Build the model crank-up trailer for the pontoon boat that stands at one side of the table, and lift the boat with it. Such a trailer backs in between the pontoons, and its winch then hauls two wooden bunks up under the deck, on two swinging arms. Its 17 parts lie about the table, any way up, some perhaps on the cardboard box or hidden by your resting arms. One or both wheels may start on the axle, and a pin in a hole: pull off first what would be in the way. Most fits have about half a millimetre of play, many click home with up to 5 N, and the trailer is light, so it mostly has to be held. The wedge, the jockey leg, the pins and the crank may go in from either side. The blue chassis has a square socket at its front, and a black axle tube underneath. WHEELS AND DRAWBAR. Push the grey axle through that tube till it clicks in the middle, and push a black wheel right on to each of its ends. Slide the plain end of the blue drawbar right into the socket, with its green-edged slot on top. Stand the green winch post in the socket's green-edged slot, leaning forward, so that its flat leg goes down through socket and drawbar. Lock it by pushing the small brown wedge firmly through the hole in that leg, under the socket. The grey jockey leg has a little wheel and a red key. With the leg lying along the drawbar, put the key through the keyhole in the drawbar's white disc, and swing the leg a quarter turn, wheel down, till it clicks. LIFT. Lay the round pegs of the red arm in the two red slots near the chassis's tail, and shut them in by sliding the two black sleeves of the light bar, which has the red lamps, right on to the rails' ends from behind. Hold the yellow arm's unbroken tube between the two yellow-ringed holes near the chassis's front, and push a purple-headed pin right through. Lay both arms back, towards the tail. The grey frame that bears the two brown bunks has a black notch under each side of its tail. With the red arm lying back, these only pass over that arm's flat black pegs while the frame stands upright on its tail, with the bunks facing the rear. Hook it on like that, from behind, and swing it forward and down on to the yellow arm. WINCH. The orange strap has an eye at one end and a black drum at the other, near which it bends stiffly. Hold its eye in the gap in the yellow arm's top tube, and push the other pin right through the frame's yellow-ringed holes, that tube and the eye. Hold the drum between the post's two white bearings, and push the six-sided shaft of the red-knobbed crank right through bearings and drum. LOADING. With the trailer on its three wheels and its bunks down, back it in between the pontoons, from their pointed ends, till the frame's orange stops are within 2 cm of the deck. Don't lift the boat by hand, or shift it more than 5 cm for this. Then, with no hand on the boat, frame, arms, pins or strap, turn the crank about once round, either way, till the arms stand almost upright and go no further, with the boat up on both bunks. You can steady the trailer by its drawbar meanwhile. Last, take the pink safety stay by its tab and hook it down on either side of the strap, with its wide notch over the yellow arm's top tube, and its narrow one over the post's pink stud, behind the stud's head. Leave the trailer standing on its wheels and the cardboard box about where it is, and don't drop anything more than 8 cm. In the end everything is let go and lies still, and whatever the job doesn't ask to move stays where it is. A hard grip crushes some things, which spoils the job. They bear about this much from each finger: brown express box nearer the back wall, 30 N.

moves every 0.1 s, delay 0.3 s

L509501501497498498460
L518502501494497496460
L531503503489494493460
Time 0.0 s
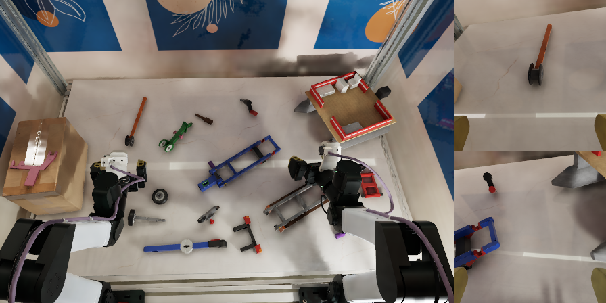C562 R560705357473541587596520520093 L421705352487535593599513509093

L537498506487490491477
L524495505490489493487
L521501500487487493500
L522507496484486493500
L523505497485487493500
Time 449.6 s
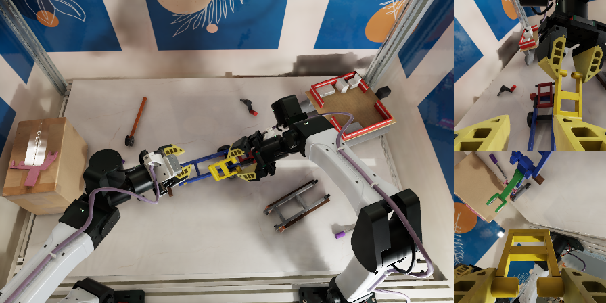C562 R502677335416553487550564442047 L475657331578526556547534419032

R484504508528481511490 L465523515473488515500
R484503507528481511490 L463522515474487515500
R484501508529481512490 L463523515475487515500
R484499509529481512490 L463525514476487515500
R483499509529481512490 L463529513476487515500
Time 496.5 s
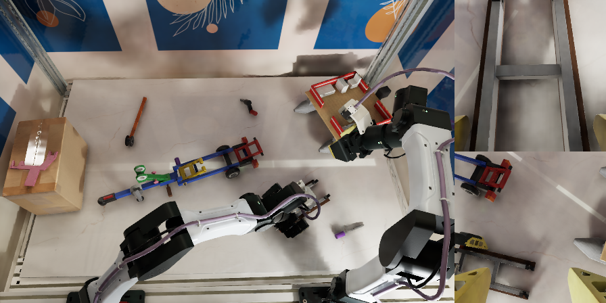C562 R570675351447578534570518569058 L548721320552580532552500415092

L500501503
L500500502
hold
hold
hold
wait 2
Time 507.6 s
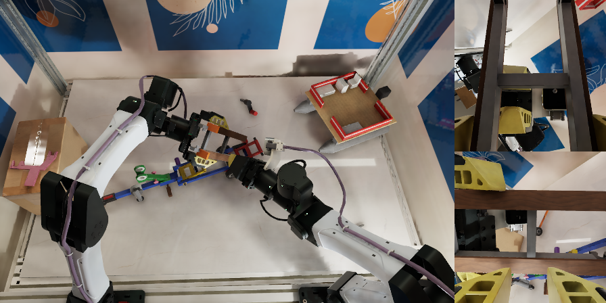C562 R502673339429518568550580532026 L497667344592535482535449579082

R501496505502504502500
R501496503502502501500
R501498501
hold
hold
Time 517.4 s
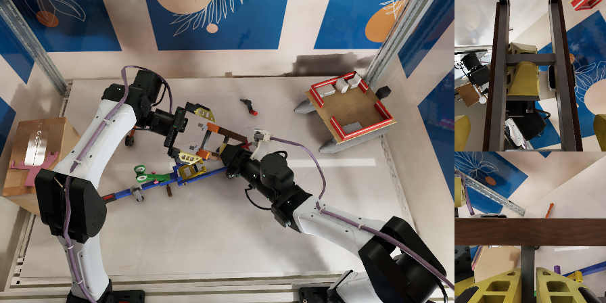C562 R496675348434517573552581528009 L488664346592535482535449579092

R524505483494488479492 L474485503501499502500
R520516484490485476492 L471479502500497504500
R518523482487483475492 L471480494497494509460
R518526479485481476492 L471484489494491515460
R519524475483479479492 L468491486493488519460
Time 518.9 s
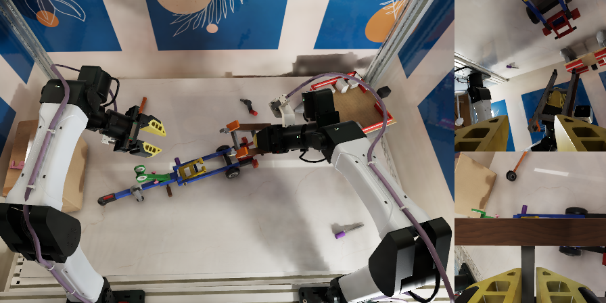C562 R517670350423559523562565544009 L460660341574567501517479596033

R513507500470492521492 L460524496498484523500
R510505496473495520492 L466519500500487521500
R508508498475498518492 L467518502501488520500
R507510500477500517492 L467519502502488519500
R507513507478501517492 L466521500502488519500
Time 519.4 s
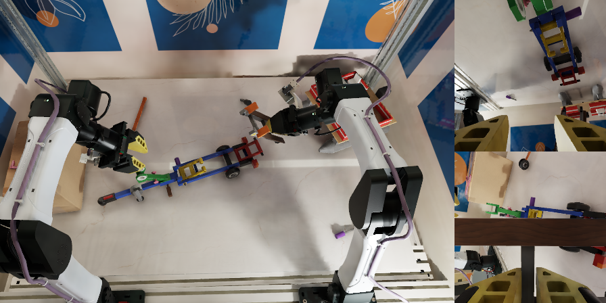C562 R525675361413549501546581536009 L448670335556583503502495600033

R507520508478502516492 L463524499501486521500
R506525505477502514492 L461527500501486522500
R503519498478502512492 L465522502502488520500
R493509489480501510492 L464524503502488520500
R485501482482501508492 L464526504503488521500
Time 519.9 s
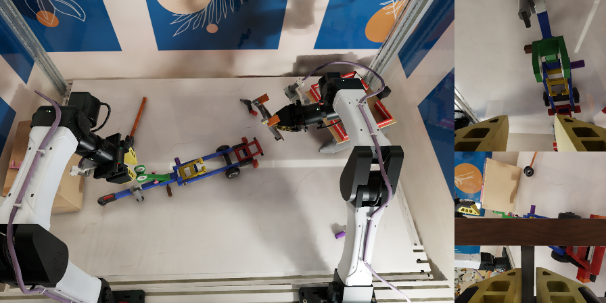C562 R529684371407536496534590527009 L439680332541591503489502599033

R481498479483501507492 L464527503503488520500
R484496480484501506492 L466526504503489519500
R486485482488500506492 L469522506504490517500
R491477485490500506492 L472519507505492516500
R494476484490501506492 L475515507505493515500
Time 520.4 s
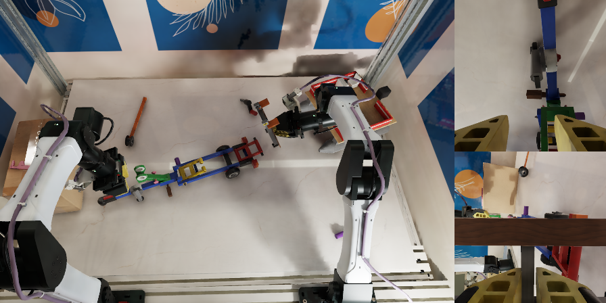C562 R529694372405531494530594518009 L431693328526597499476507597033

R495477483489501505492 L477510508505495513500
R495478483489501505492 L480508508505496512500
R495481485490500504492 L481507507504497510500
R496489487490500503492 L483508506504497510500
R497498488489500502492 L483508506503497509500
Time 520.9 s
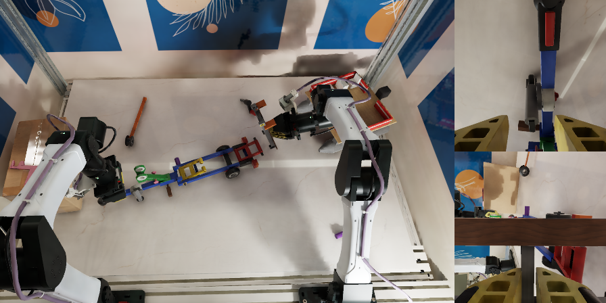C562 R527693371405530494528594518009 L426701328516599500468506595033

R499502491491500500492 L484508505503497509500
R500502493494500500492 L484508505503498509500
R500500497497500499492 L484507505503498509500
L485505505502498509500
L486502505503499508500
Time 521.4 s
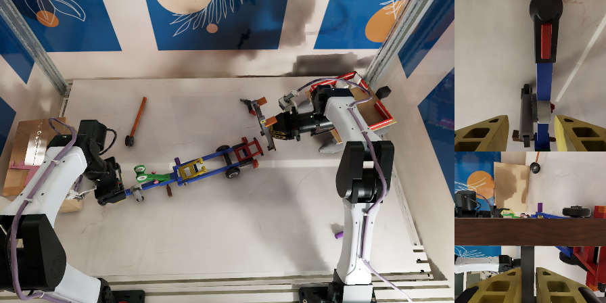C562 R526689369404526493525596511009 L425704328514599501466504594033

L486502505502499508500
L486502504502499508500
L486501504502499508500
L488501503502499507500
L491501502501499505500
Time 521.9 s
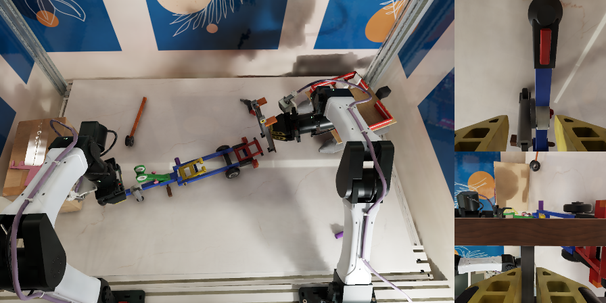C562 R526689368404526492525597508009 L424705328512599501465503594033

L494500501501500503500
L497499501
hold
hold
hold
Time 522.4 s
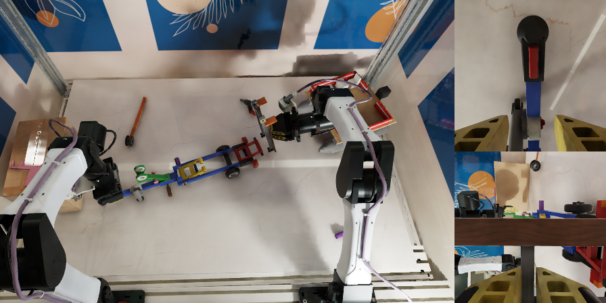C562 R526689368404526492525596508009 L421706329506600503464500593033

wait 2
L501507500
L501514501
L501519501
L501518503
L501517505499501500500
L501516505
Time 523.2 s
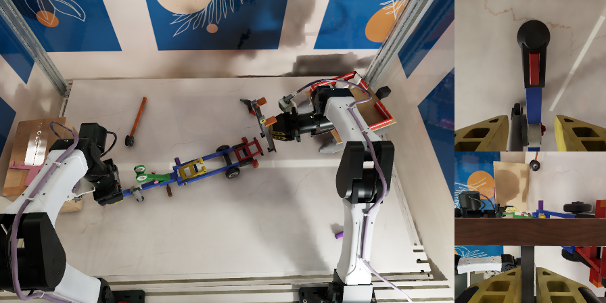C562 R526689368404526492525596508009 L420708329506600503464499593033

L501514503
L501513502
L502513500
L502515500
L502515500
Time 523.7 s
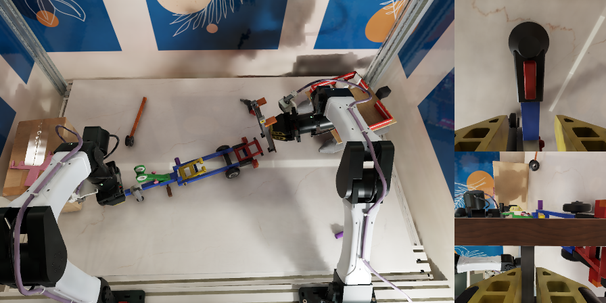C562 R526689368404526492526596508009 L420712330506600503464499593033

L502512501
L502509501
L502507500
L502507499
L502506498
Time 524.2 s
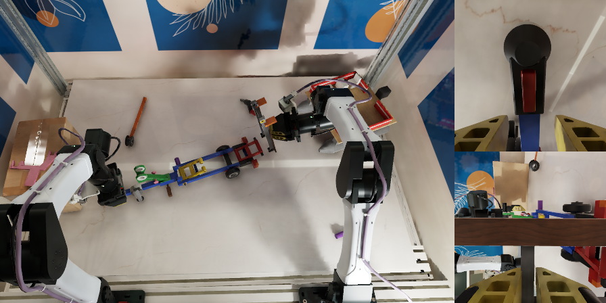C562 R526689368404526492526596509009 L420715330506600504464499593033

L502504498
hold
hold
hold
L500500500500500500467
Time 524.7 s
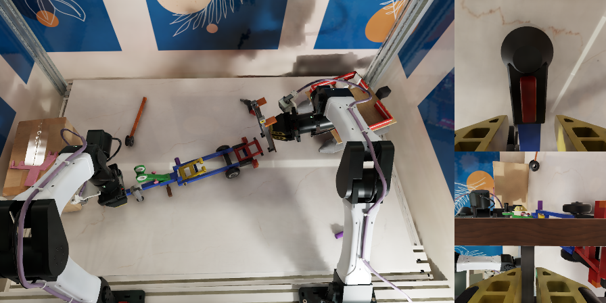C562 R526689368404526492526596509009 L420717330506600502464500593033

L500500500500500500467
L500500500500500500486
L500500500500500500486
L500500500500500500487
hold
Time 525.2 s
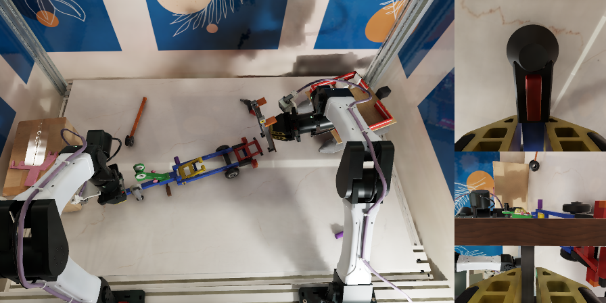C562 R526689368404526492526596509009 L420717330506600502464500593014

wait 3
R498501499
R495502499498500500492
R494503498
R492504496
R492505495
R494505496
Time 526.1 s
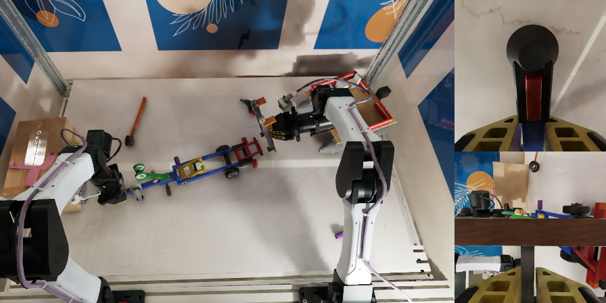C562 R525689368404526492526596509009 L420717330506600502464500593014

R497504498
R499503499
R500503499
R500503498
R500503498
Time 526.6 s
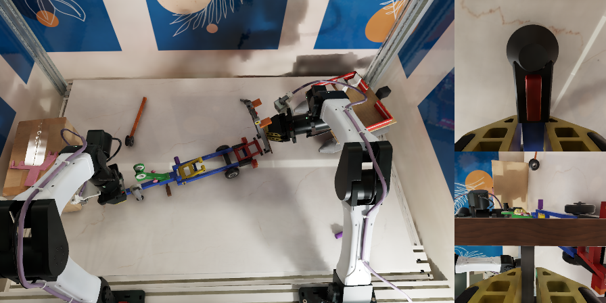C562 R523690367404527492526596508009 L420717330506600502464500593014

R500502498
hold
hold
hold
hold
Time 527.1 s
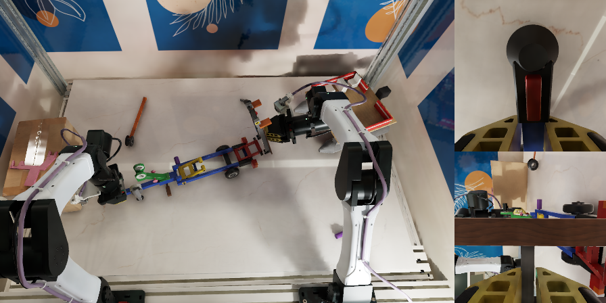C562 R523691367404527492526596507009 L420717330506600502464500593014

R498500499
R497501499
R495501499
R494501499
R493501499
R493501499
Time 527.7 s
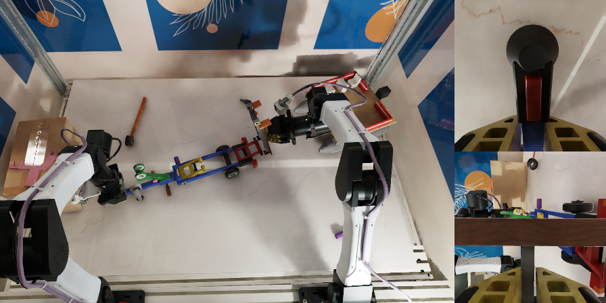C562 R522691367404527492526596507009 L420717330506600502464500593014

R495501499
R496501500
R498501501
hold
hold
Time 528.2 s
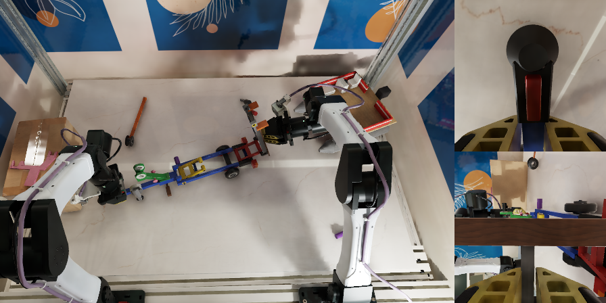C562 R520691366404527492526596507009 L420717330506600502464500593014

hold
hold
R497502499
R494503498
R493503497
R494503498
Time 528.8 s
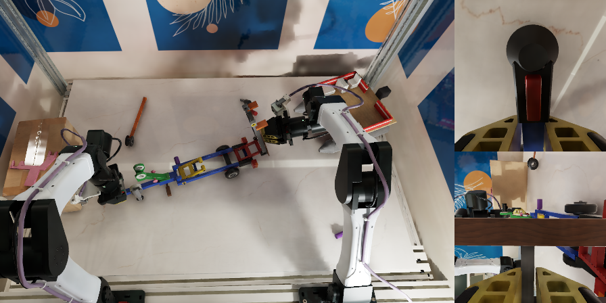C562 R520691366404527492526596507009 L420717330506600502464500593014

R496502499
R497502499
R497502499
R498501499
hold
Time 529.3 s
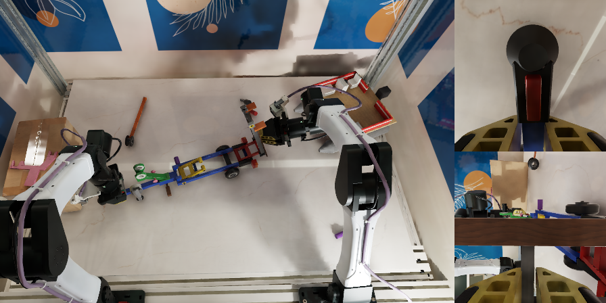C562 R519692366404526492526596507009 L420717330506600502464500593014

hold
R498502499501500497492
R496503499502500493492
R492504498504500487492
R489505498506500483492
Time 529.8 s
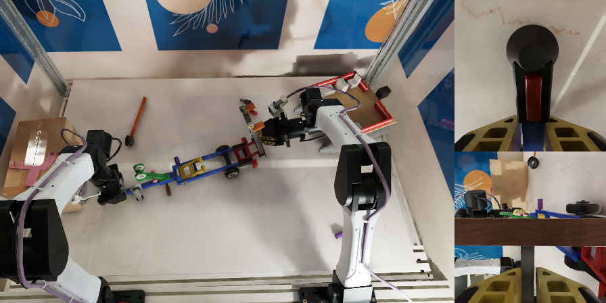C562 R518692365404526492526596507009 L420717330506600502464500593014

R488507497506500480492
R488508497507500479492
R489511497507500478492
R490513497507500477492
R490514497507501477492
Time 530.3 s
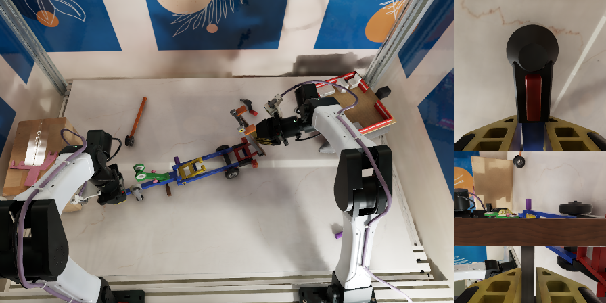C562 R515692364409541494540591513009 L420717330506600502464500593014

R491514498507501478492
R491514498507501478492
R492514498507500478492
R492514498507500478492
R493514498507500478492
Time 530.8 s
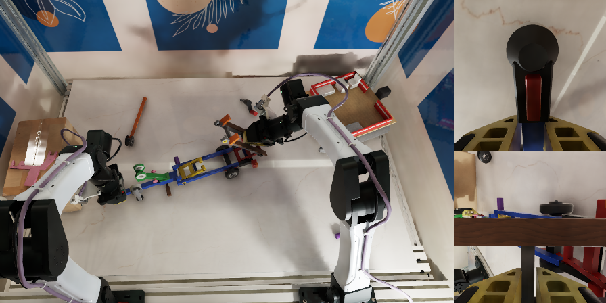C562 R511696363423564498562575521009 L420717330506600502464500593014

R493514499507501478492
R493514499507501478492
R494513499507501478492
R495513499507501478492
R496513500506500479492
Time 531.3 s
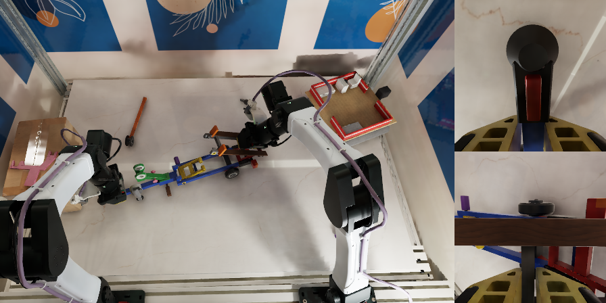C562 R509701361443582505579554529009 L420717330506600502465500594014

R497512500506500481492
R498511501504500484492
R499514502504501484492
R499514502503501484492
R501516503503501485492
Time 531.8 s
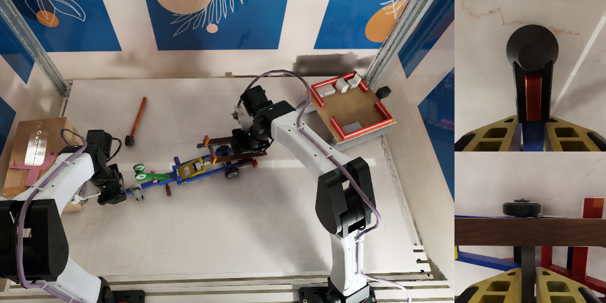C562 R506704360463592513589531533009 L420717330506600502465500594014

R503517503502501486492
R504519504501501488492
R505519504500501488492
R505518504499501490492
R504515504499501492492
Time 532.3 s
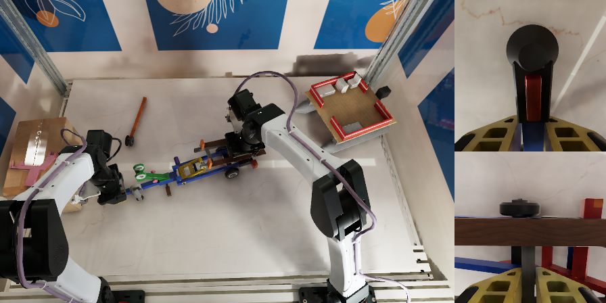C562 R505704360474595519592518535009 L420717330506600502465500594014

R504514504499501493492
R503513504499501493492
R503513504499501493492
R504511503499501495492
R503507502500501497492
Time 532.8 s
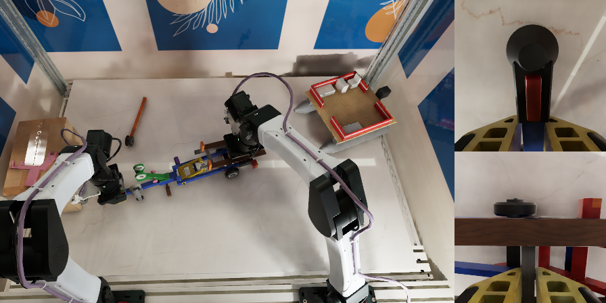C562 R505705360478596520593514535009 L420717330506600502465500594014

R501501502
hold
hold
hold
R500501501
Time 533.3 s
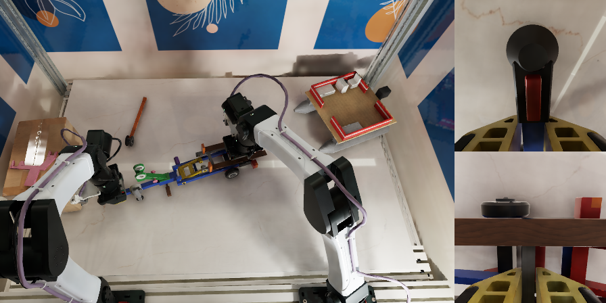C562 R506709360483597519593510535009 L420717330506600502465500594014

R499501501501500499492
R499501501502500498492
R499502501502501498492
R499502501502501498492
R500502501502501498492
R500503501502500498492
R500503501502500497492
R500504501502500497492
R500504501502500497492
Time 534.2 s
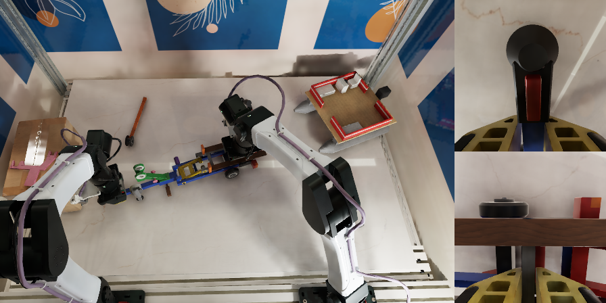C562 R506709360486597520594506534009 L420717330506600502465500594014

R500503501
R500503501501501498492
R500503501501501497492
R500503501502500497492
hold
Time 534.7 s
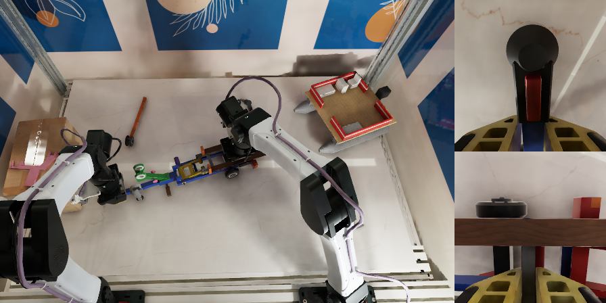C562 R506710360490597522594502535009 L420717330506600502465500594014

hold
hold
hold
hold
hold
